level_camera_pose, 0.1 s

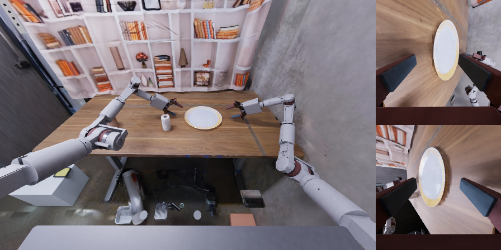R 269 502 685, -75 56 36, 58 81 -4, 78. L -60 510 717, 81 57 15, 58 -81 -5, 78. Base. Head 0 42. Camera 568, 0 66 75, 100 0 0
R567626421425556536558581496078 L485627429581557515558419495078 B500500500 E500500

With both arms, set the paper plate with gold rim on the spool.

R567626422425556536558581495038 L485628429580558515559419495038 E500499
